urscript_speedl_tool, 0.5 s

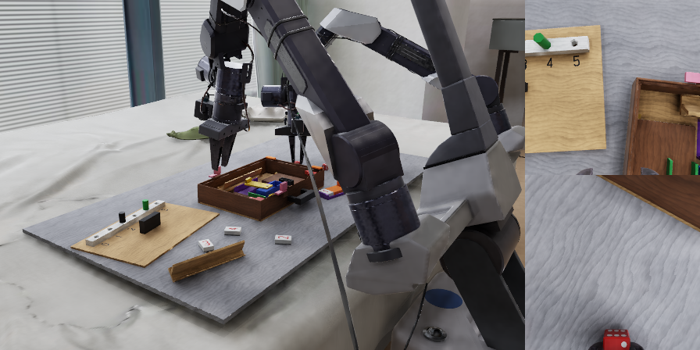R 95 397 1306, 0 99 -13, -100 1 9, 14. L -85 305 991, -16 98 8, 47 0 88, 29. Camera 436, 0 32 95, 100 0 0

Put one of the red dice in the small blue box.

speedl(in_tool([0.055, 0.005, -0.095, 0.00, 0.00, 0.20]), a=5) # right
rq_move(255) # right
speedl(in_tool([-0.003, 0.002, 0.003, 0.00, 0.00, -0.01]), a=5) # left
rq_move(176) # left
